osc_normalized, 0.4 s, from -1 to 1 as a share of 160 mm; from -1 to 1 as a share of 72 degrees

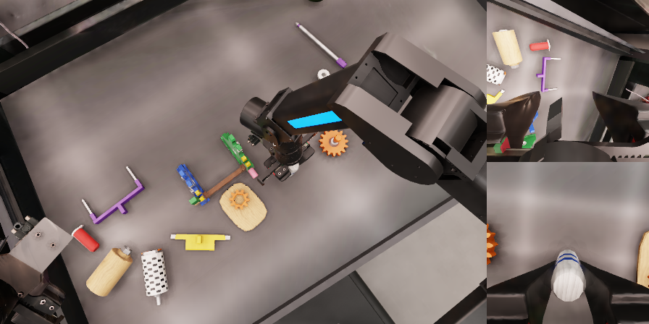R 339 -139 45, -26 -3 -96, -11 99 0, 27. L 444 312 312, 46 6 -88, 87 17 47, 71. Camera 298 22 767, 16 -11 -98, -58 -81 -1

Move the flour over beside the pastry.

[-0.004, 0.002, 0.049, 0.004, 0.002, -0.005, 1.00, 0.000, 0.000, 0.000, 0.000, 0.000, 0.000, -0.70]
